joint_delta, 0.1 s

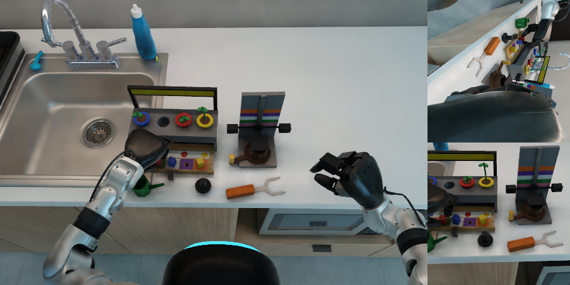R joints -32 -80 63 22 -17 -50 -71, 291 -193 122, 26 80 -54, 26 48 84, 23, tips -43 69 120, -38 99 115, -61 44 48. L joints -24 53 -30 -2 43 2 -13, 352 172 38, 6 -16 -99, 76 -64 15, 21, tips 38 73 122, 39 99 116, 60 45 47. Camera 2 -2 722, 51 4 -86, 5 -100 -2

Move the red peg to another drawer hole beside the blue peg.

R500500500500500500500505t500500500i500500500 L504498498497504507501485i500500500
